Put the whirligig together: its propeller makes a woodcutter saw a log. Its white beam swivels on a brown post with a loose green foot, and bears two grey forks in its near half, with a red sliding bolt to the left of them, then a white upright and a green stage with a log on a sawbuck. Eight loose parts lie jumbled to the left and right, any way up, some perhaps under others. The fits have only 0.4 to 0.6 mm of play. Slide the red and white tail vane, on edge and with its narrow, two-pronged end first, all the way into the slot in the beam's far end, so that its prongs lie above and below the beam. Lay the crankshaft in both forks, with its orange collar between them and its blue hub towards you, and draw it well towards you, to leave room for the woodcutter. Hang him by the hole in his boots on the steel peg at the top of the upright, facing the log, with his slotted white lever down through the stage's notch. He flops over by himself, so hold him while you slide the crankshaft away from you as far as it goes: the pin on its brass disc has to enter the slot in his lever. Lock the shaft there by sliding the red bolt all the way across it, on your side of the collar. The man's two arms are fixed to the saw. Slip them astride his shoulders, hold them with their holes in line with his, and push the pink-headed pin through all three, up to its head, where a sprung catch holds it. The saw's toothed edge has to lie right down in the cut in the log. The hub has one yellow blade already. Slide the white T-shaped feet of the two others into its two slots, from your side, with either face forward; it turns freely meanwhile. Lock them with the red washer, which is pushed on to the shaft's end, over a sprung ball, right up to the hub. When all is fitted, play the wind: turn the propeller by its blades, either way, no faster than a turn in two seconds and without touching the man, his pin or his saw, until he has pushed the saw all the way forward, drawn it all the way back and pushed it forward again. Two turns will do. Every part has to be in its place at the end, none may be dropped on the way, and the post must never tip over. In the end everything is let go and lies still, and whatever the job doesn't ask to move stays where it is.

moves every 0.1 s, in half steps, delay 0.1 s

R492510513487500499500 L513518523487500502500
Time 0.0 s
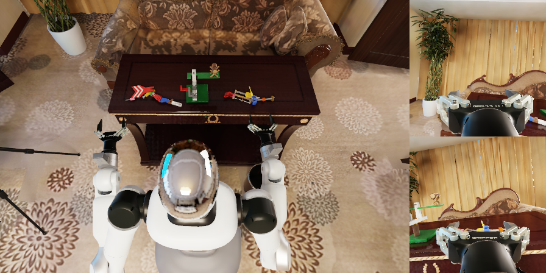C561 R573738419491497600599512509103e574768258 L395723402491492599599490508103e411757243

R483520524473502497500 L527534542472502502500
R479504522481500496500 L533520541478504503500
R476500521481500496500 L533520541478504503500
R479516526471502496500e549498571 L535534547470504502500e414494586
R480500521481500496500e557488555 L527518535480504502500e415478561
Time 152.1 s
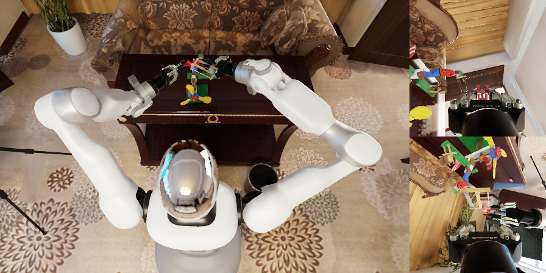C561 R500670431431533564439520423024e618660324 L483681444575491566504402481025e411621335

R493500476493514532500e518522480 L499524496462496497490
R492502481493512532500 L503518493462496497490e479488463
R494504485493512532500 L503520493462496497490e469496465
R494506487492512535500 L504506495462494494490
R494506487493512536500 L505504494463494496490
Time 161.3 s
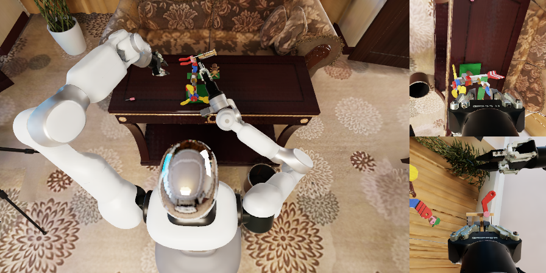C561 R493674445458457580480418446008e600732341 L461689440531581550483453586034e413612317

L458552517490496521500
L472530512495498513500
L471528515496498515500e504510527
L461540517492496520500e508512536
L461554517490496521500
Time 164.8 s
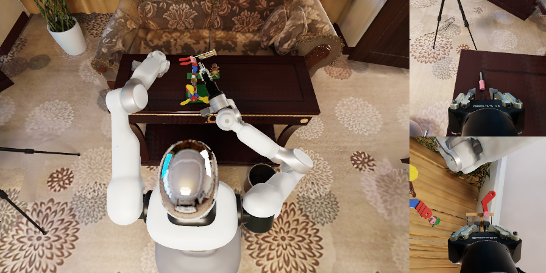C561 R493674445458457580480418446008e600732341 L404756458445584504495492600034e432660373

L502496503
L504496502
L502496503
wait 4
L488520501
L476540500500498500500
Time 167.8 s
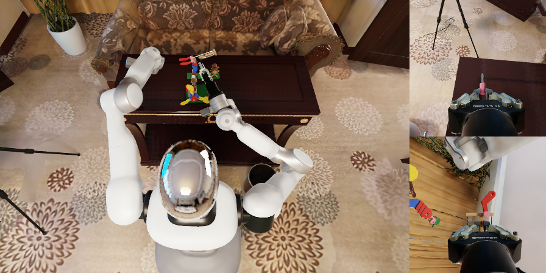C561 R493674445458457580480418446008e601732341 L398752459446584504494491599014e428659372

hold
hold
hold
R528510510494502502493 L523480499501508494490
R556518518488504504493 L547462497500518490490
R572522521488504504493 L560452495503522486490
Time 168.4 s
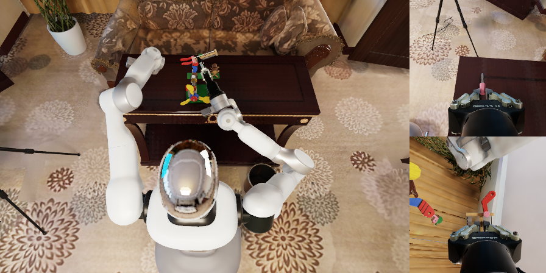C561 R496675447459459581481417448008e602732340 L401749459447585506498491600014e428656371

R544514511492502503493e510520472 L539476493500514490490
R543518517489504502493e501526477 L538480491499514491490
R550526524485506506493 L547476494500520490490
R565530531483508507493 L558462496503522486490
R542520519488504504493 L537478494500514490490
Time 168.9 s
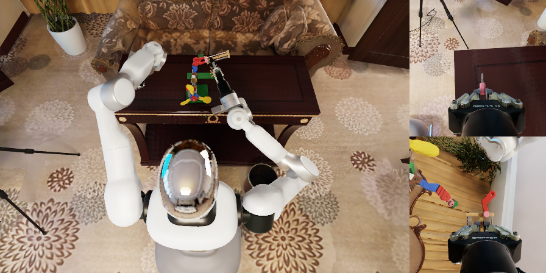C561 R510680452463467587482411459008e605734334 L413740459457589516514489598014e425645364

R539526524486506505493 L535482495503514491490
R544534533480508506493e495514493 L545476495505520489490
R553542539477510509493e492516496 L557466495505524487490
R544542543475512510493 L559468494505526487490e460478470
R536546548475514510493 L559470494507526485490e455482470
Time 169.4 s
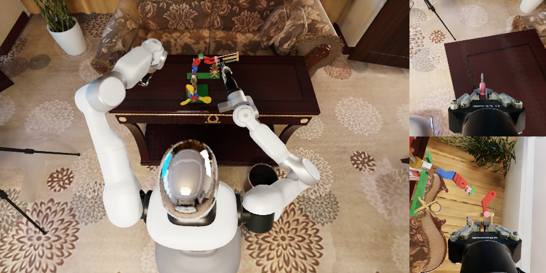C561 R521689460471481594485404476008e605736332 L424733458469592525529484594014e420638358

R523534540480510509493 L552476494505522487490
R504536541480510509493 L549474493506522488490
R487540548478512510493e439524545 L554472494510524486490
R475536541481510508493e432530542 L549474493508522487490
R489518522490506507493 L553476493509524489490
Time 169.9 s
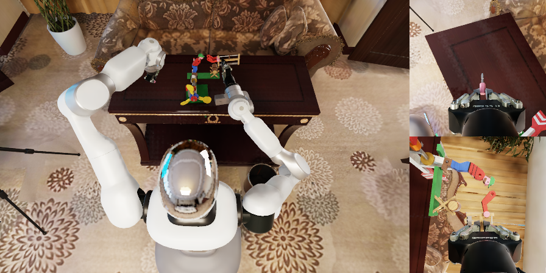C561 R522700471481498598491400496008e598738339 L437726458486592537545473585014e411634351

R503504508 L561470494513528487490
R506496501 L546478493509520489490
Re482520495 L546480493510520490490
Re478526496 L559474494515528487490
L546478493510520490490
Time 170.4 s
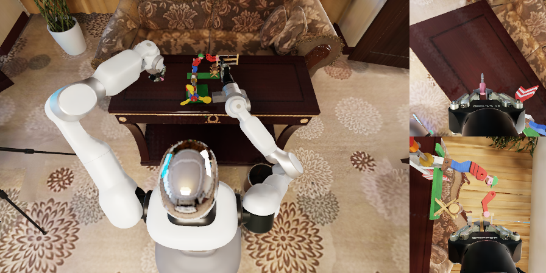C561 R522701473484500599493400499008e592741341 L449720457503588547559460571014e405632345

L543480492510518490490e495486479
L561474494516526489490e493484476
Re478524496 L542480493510518493490
Re472528495 L542486491510518493490
L559474494518524490490
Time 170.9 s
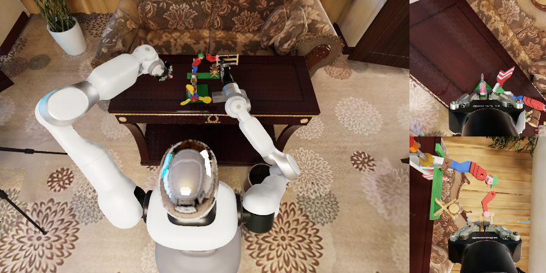C561 R522701473483500599493400499008e590744340 L461714456519582555566448554014e401629340

L549480490513518491490e502486482
L549482490513518491490e510480483
L557476495519522492490
Re478520496 L548484492514518495490
Re478520496 L552484491514518495490
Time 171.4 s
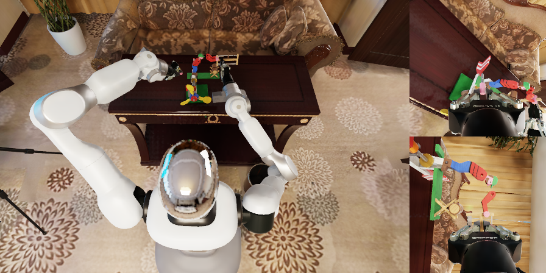C561 R522701473484500599493400499008e588746340 L474709456535571561570437533014e401627337

L560478492517520493490e523480491
L559482491514518493490e532474490
L543490492512514496490
L533494495511510498490
Re483514497 L528496495509508499490e534478493
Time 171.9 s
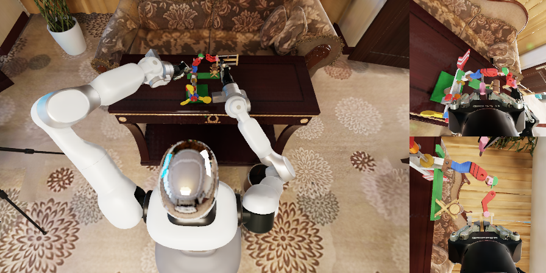C561 R522701473484500599493400499008e586748340 L488704455548560564570430513014e406624336

Re481516496 L528496495506508498490e548472492
L519496496506506501490
L512498499
L515498497504504499490e530484494
L518496498505504497490e534482493
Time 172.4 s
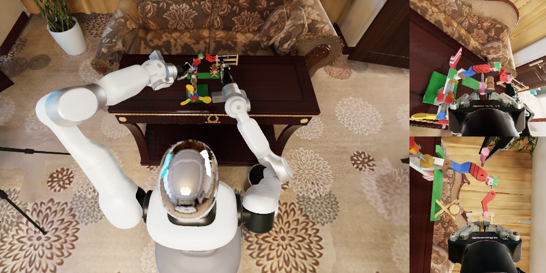C561 R522701473483500599493400499008e584749339 L493703454551557564570429507014e411621335

L514498495504504499490
L508500497
Re489508498 L504498499
Re489508498 Le512494496
Le511494498
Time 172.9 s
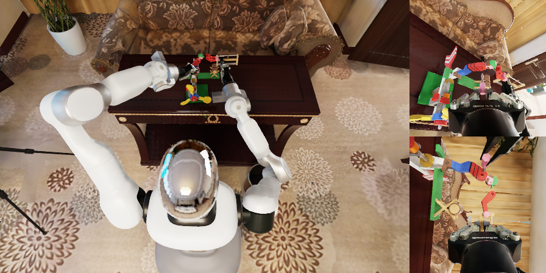C561 R522701473483500599493400499008e583750339 L495703454553555564570429503014e415619335

hold
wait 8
R498506501
R495512503499498498493
R495512503
R494508502
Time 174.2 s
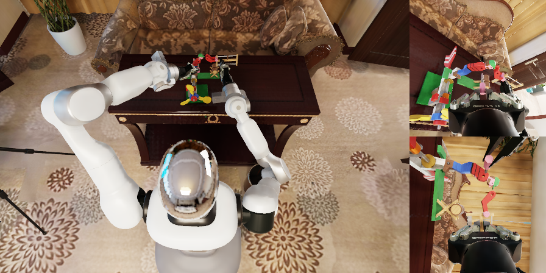C561 R522702473483501599493400499008e582751339 L495702454553555564570429503014e417618334

R490506500
R491504501
R496502501
hold
hold
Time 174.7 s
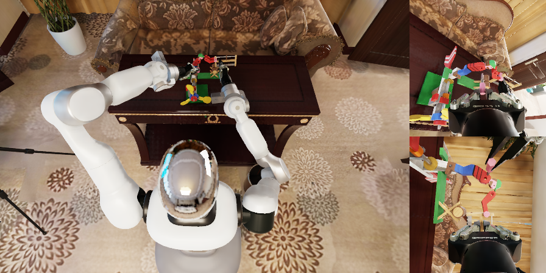C561 R520703473483501598493400500008e582751339 L495702454553555564570429503014e417618334

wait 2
R498500501
hold
R498500501
R497500499
hold
R497500499
R497498499
R496498501
R496500501
R496502501
R497502499e489508498
Re489508498
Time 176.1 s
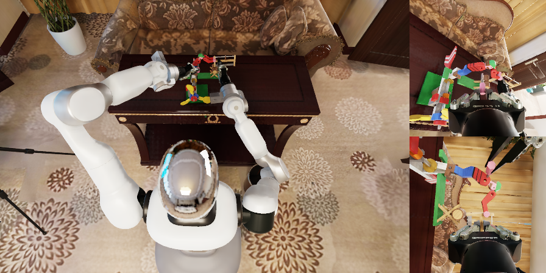C561 R519702473483501598492400499008e581751340 L495702454553555564570429503014e417618334

R497502499
hold
R497502499
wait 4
R490502500
R481502501
R486500500
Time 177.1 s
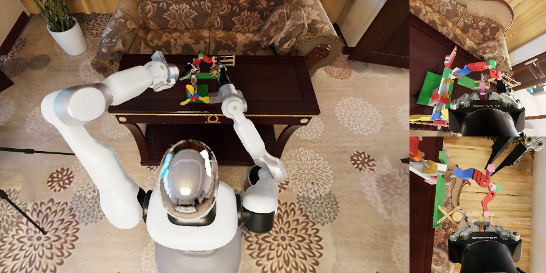C561 R517703473483501598493400500008e579752340 L495702454553555564570429503014e417618334

R488498501
R488498501
R484500499
R486500500
R486500500
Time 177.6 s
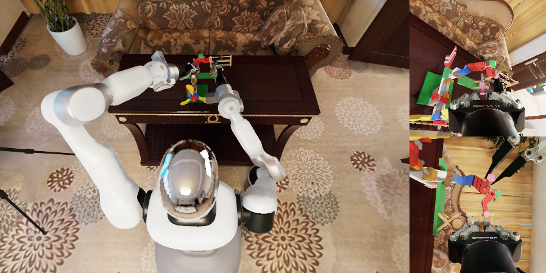C561 R514703473483501598493400500008e577752341 L495702454553555564570429503014e417618334

R484498501
R491500501
hold
hold
hold
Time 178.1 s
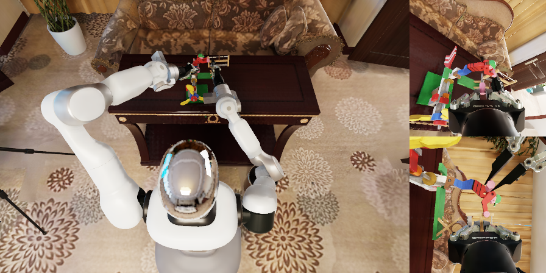C561 R511703473482501598493400500008e575752342 L495702454553555564570429503014e417618334

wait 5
R500502500
hold
R502504499
R502504499
R502506499
R499504498
R500506500
R500504500
R500506500
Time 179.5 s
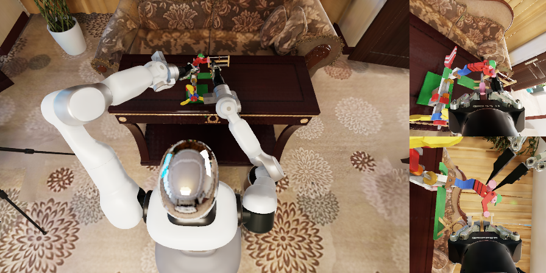C561 R512704473483501598493400500008e576752341 L495702454553555564570429503014e417618334

R500506500
R500506500
hold
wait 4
R497504499 L499502503
R497506499 L500504507502502499490
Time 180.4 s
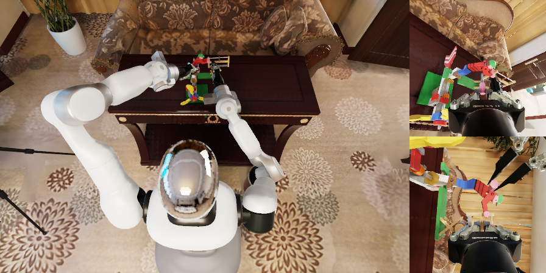C561 R512704473483501598493400500008e576753341 L495702454553555564570429503014e417618335

R497510499 L502506511
R497510499 L500508510e521498505
R497510499 L500502507e522492500
R497508499 L498500504
R497506499 L497498502
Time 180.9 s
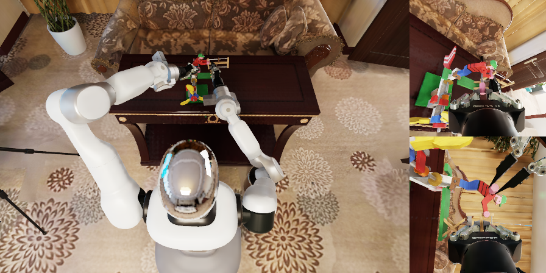C561 R511706473482501598492400500008e576753340 L496704455554554564570428502014e419618336

hold
hold
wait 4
L499498503503500501490
L499498506
L499500506503500501490
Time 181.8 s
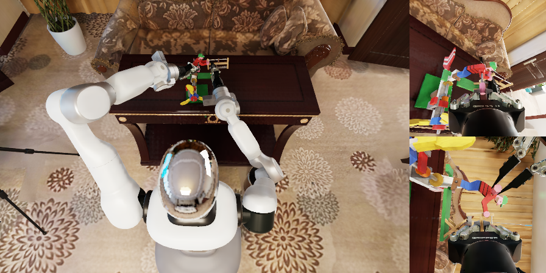C561 R511707473483501598493400500008e575754340 L495703456554554565570428501014e419618336

L500502507
L500502510
L500502510
L501500509e517498503
L501502509e518498505
